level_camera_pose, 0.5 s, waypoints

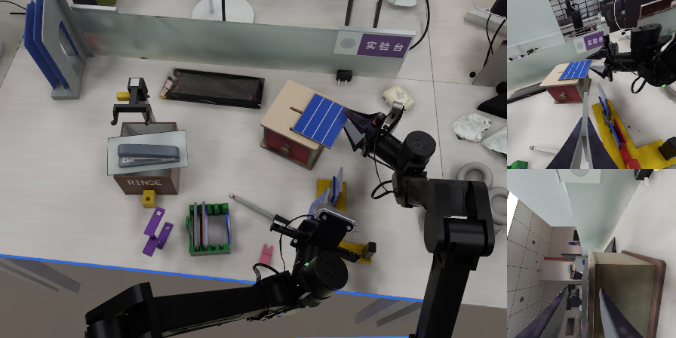R 213 841 552, -70 1 71, 0 100 -2, 40. L 129 787 298, 26 27 93, 92 22 -33, 6. Camera 953, -1 90 44, 100 1 0
R553710388430501571500600498040 L532697324526527593592522467006

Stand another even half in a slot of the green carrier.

R553710388429501571499600499040 L516693320551542575551556434000
